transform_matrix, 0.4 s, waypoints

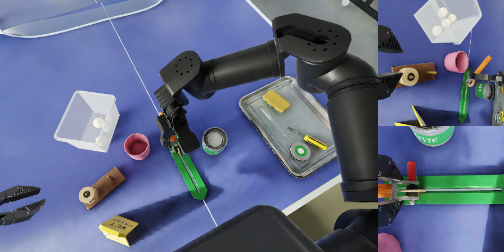R 419 -74 47, 1 -1 -100, 0 100 -1, 33. L 400 346 150, 14 -70 -71, -98 -19 0, 34. Camera 145 5 756, 39 -20 -90, -45 -89 0
right matrix: -1.000 -0.004 0.007 0.419 -0.004 1.000 -0.007 -0.074 -0.007 -0.007 -1.000 0.047; gripper: 0.033
left matrix: 0.135 -0.981 0.139 0.400 -0.692 -0.194 -0.695 0.346 0.709 -0.002 -0.705 0.150; gripper: 0.034

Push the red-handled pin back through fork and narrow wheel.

right matrix: -1.000 -0.005 0.007 0.367 -0.005 1.000 -0.010 -0.076 -0.007 -0.010 -1.000 0.047; gripper: 0.000
left matrix: 0.135 -0.981 0.139 0.400 -0.691 -0.194 -0.696 0.346 0.710 -0.002 -0.704 0.150
